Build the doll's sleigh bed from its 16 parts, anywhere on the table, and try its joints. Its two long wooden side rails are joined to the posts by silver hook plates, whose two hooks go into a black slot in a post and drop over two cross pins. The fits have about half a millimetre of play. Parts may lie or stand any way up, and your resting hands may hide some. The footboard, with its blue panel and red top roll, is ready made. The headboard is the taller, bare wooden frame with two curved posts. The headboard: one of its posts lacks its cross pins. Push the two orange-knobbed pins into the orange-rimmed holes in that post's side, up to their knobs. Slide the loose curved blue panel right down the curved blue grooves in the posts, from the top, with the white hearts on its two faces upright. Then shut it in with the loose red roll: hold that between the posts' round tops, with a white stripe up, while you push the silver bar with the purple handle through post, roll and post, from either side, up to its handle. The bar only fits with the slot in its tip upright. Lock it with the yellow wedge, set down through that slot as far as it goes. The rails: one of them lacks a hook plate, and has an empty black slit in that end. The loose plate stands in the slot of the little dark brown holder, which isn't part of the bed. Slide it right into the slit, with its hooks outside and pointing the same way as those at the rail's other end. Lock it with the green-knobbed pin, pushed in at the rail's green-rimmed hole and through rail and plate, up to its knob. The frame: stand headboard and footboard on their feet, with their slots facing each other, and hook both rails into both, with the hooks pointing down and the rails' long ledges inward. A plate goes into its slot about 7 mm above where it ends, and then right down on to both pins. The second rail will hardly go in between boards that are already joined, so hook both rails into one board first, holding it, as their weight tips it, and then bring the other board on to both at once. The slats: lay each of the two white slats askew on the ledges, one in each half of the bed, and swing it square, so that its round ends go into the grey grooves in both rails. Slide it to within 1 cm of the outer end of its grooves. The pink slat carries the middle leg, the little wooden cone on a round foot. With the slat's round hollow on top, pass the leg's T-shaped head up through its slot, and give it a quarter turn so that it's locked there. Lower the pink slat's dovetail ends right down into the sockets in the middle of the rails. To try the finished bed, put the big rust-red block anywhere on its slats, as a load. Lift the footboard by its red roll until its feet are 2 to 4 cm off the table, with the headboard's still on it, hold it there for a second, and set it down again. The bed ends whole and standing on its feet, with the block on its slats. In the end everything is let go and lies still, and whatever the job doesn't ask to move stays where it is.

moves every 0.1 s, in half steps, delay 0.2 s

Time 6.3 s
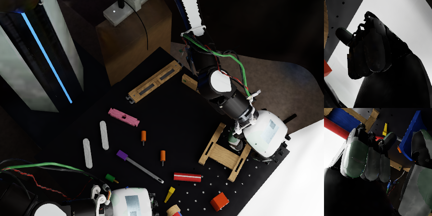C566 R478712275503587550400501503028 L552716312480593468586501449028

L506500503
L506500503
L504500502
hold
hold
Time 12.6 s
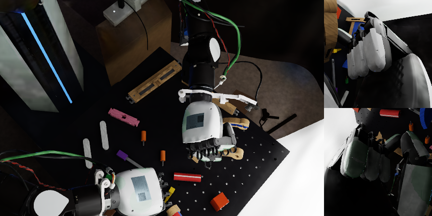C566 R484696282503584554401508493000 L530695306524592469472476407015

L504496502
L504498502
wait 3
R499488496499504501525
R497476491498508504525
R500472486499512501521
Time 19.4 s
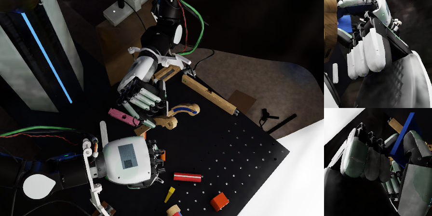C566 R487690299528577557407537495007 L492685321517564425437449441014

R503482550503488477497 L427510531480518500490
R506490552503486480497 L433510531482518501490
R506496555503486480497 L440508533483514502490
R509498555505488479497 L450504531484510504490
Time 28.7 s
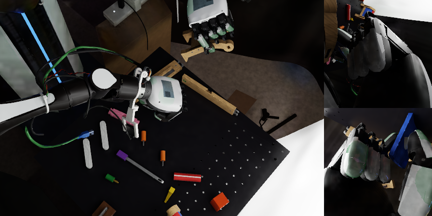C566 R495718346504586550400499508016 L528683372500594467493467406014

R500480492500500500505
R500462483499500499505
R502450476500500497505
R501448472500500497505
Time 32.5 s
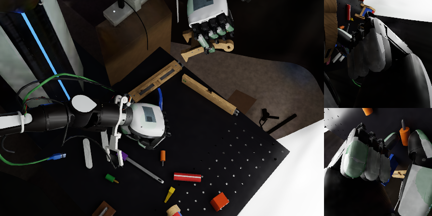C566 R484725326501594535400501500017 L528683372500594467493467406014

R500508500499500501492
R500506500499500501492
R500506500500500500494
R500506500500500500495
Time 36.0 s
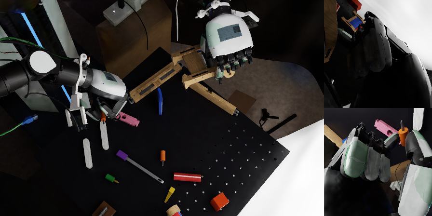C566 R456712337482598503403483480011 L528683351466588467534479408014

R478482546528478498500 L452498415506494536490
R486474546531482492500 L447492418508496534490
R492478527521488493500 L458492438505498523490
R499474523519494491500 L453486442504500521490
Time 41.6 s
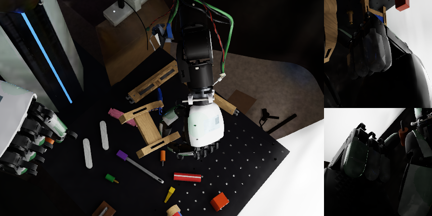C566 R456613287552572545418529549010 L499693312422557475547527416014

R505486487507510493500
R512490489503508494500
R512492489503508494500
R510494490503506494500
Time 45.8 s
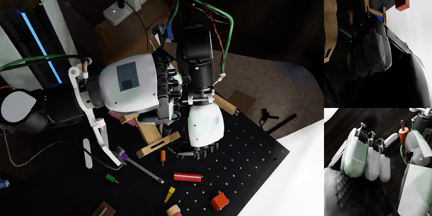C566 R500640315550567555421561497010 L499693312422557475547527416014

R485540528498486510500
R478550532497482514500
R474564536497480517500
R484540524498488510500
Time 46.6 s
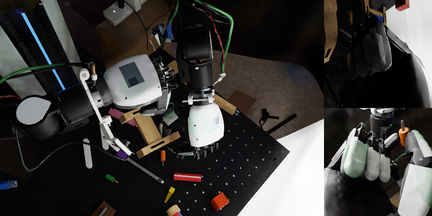C566 R493658326525576561414546477010 L499693312422557475547527416014

R474538519498488513500
R468542522498486516500
R467546523498486516500
R476534518500490511500
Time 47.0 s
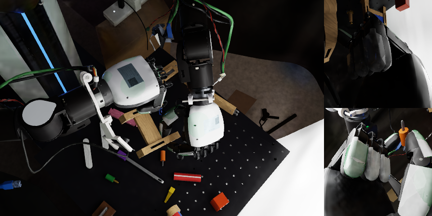C566 R487667330511578562413538469010 L499693312422557475547527416014

R478526515500490508500
R480522514500492508500
R483520511498494507500
R486516508500494506500
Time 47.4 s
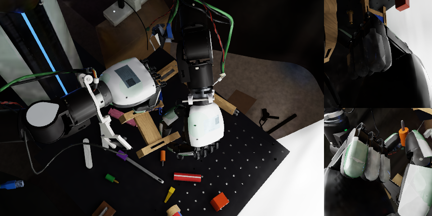C566 R483673333501579562413531462010 L499693312422557475547527416014

R486514508500494506500
R491510505
R493508504
R491508505500498503500
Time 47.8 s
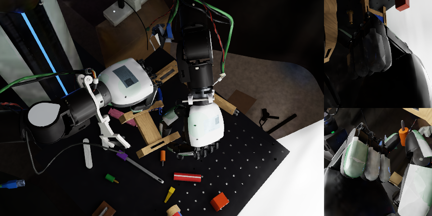C566 R480676335496579561413527459010 L499693312422557475547527416014

R489510505500496506500
R490508504
R496504501
R499502501
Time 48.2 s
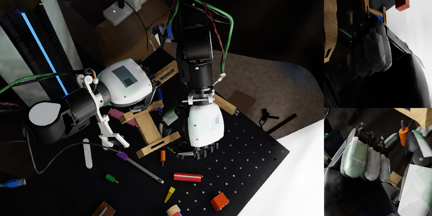C566 R478678336493579561413525457010 L499693312422557475547527416014

hold
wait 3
R503504497
R506508492
R504508490
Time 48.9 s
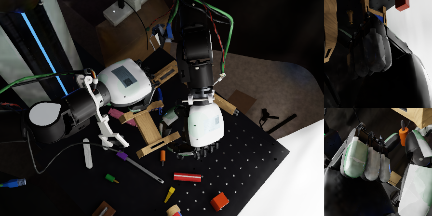C566 R478678336492579561413524457010 L499693312422557475547527416014

R503504494
hold
hold
hold
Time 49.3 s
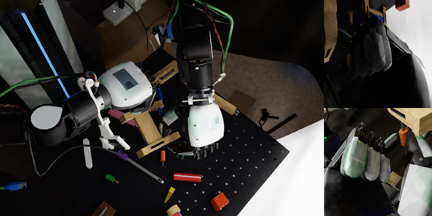C566 R478679335492579561413524457010 L499693312422557475547527416014

R503500497
R504502493
R504502493
R504504493
R504504493
R504504493
R506502492
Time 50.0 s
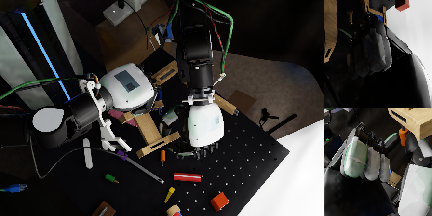C566 R479680334492579561413524457010 L499693312422557475547527416014

R503500492
R504500490
R504502490
R504502493
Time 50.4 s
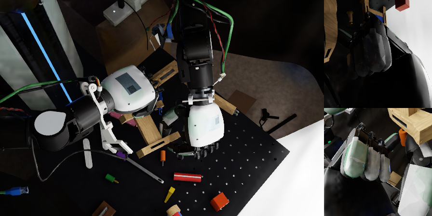C566 R480680333492579561413524457010 L499693312422557475547527416014

R502502496
hold
hold
R503500494
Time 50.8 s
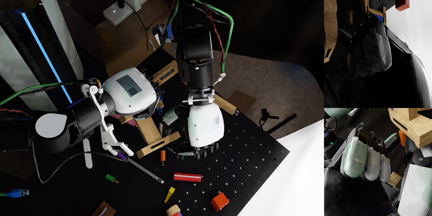C566 R480680332492579561413524457010 L499693312422557475547527416014

R506502489
R507504485
R507506485
R506504489
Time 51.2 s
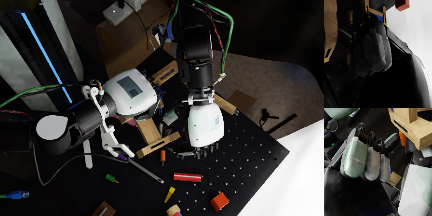C566 R481680331492579561413524457010 L499693312422557475547527416014

R504504490
R502504493
R500504492
R500504492
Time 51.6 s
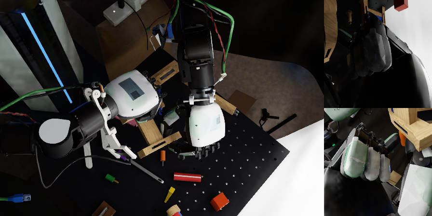C566 R481680331491578562414525456010 L500693312422557474548527416014

R502502493
R502502493
R500502494
R500502494
R502502496
R502502496
R502502496
R502502496
R502500496
R502500496
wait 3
R503502494
R504502493
R503502494
R503502494
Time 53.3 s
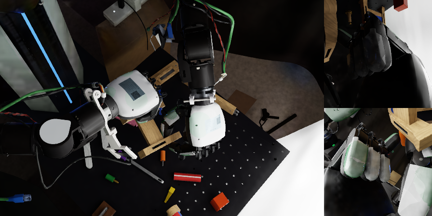C566 R481681331491578562414525456010 L500693312422558474548527416014

R503502494
R503502494
R503502494
R502502496
R502502496
R502502496
R502502496
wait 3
R501500499500500500518
R501500499500500500518
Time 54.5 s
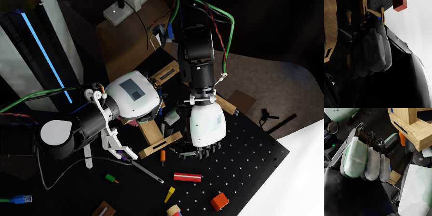C566 R482681331491578562414525456010 L501693312423558474548527416014

R501500499500500500511
R500500500500500500509
R500500500500500500507
R500500500500500500506
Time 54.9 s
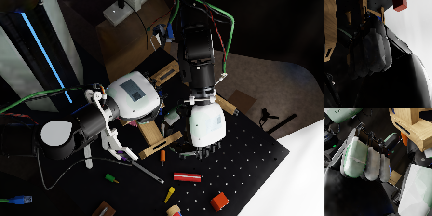C566 R482681330491578562414525456016 L501693312423558474548527416014

R500500500500500500506
R500500500500500500505
R488494517500498500505
R478488535501498499505
R468470536497496491505
R462454536496492487505
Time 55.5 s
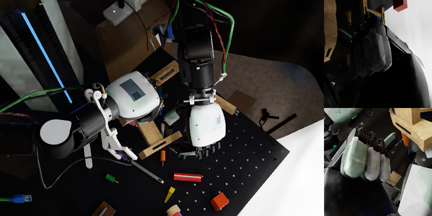C566 R482681330492579561413524457018 L500693312422558475548527416014

R460444536495490486505 L510502499
R462440539496490484505 L514504500
R476468553503492492505 L511502500
R489498561510494502500 L507502502
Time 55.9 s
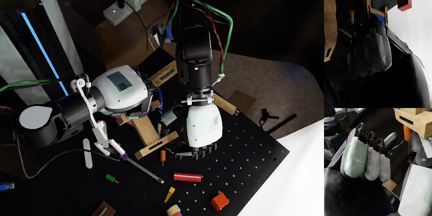C566 R478676329501586551415527455018 L498693312421556475547528416014

R494514564511492509500 L504502502
R494514566511490509500
R492504561511488506500
R489502558513488507500
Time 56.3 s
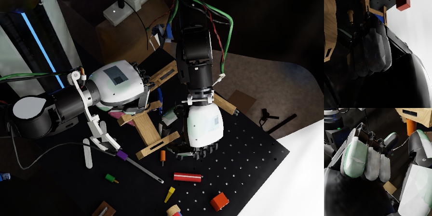C566 R479676330505587548414529457018 L499693312422557475547527416014

R490502556513490507500
R490504556513490507500
R490506556513490507500
R489506558513490507500
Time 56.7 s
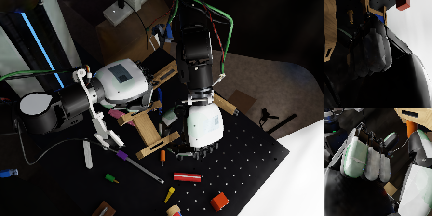C566 R480678332504587548413527458018 L499693312422557475547527416014

R487504556513490507500 L499496499
R485500556514488506494 L497494497
R483496555514486506494 L497494497
R482494553514488506490 L497496497
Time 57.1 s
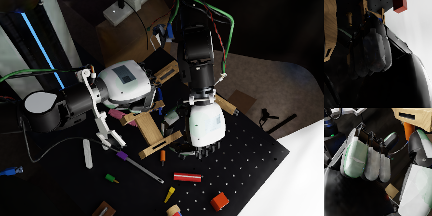C566 R481680333504587549412527460018 L500694313423558475548527416014

R483492552513488505491 L497496497
R483492549513488505492 L497496497
R485490551513488505495 L496498498
R485492545511488506495
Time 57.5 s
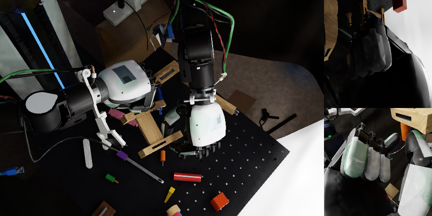C566 R481681333504587549412526460009 L500693312423558474548527416014

R489494532506490503500
R498498507 L503504503
R503500494500502500504 L507506504
R502500493 L507506504
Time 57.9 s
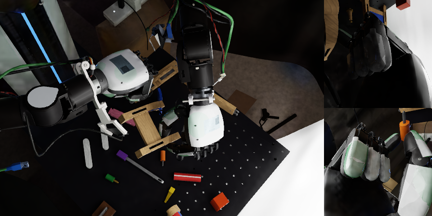C566 R478680341498584554414526456007 L499692311421556474547527416014

R500500494 L506504503
R500500494 L503504503
hold
hold
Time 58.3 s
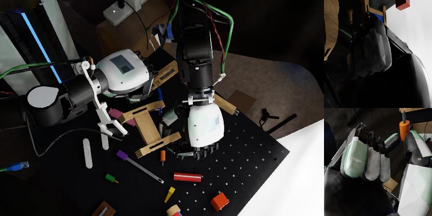C566 R479680341498584554414526456007 L499693312422557474547527416014

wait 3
R506500494
R509500489
R507500490
R506504494
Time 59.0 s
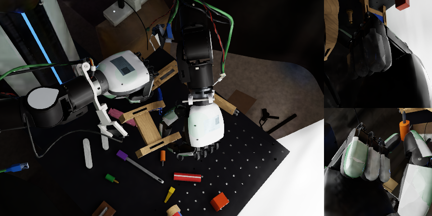C566 R479680339498584554414526457007 L499693312422557474547527416014

R506506494
R504506496
R504506493
R504506490
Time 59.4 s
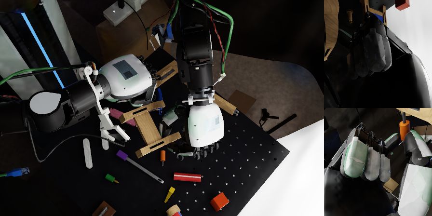C566 R481680337499584554414527457007 L499693312422557474547527416014

R504506490
R503506492
R502504493
R503504494
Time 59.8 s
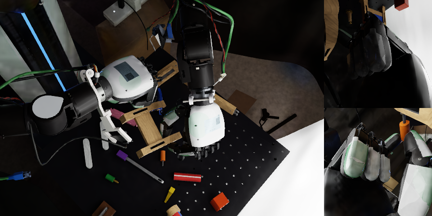C566 R481680337498584555414527456007 L500693312422557474547527416014

R503504494
R503502494
R502502493
R503502494
R502502496
R502502496
R502502496
R502500496
R502500496
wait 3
R498498504
R496494510
R496494510
R493496513
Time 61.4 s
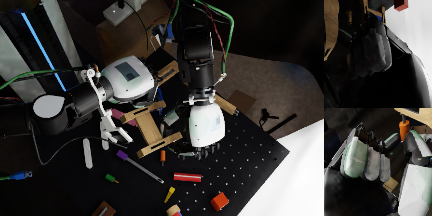C566 R481680337498584554414526456007 L500693312422558474548527416014

R490498515
R486496514
R481494509
R479494509
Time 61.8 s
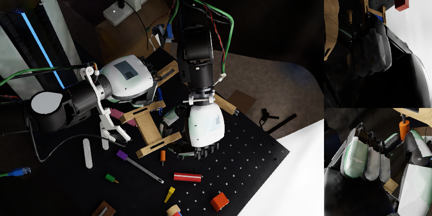C566 R481680337499585553414526457007 L499693312422557474547527416014

R483496511
R487496512
R490496515504496502500
R490496521506494500500
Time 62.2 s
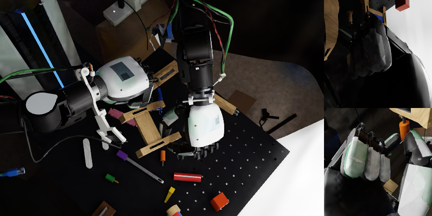C566 R479680336500585552413526457007 L499693312422557474547527416014

R491496522506494500500
R490496521506494503500
R492496518504496502500
R497496511
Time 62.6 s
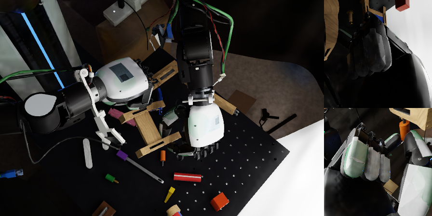C566 R479680336500585553413526458007 L499693312422557474547527416014

R498498507
hold
hold
R500498503504496502500
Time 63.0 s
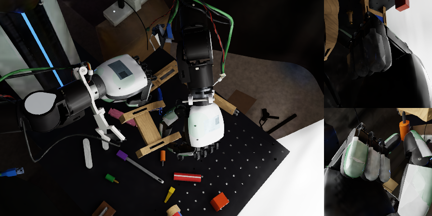C566 R478680338499584554414527457007 L499693312422557475547527416014

R498496504508494503500
R499496499510492504500
R502494496511494503500
R502496496507496502500
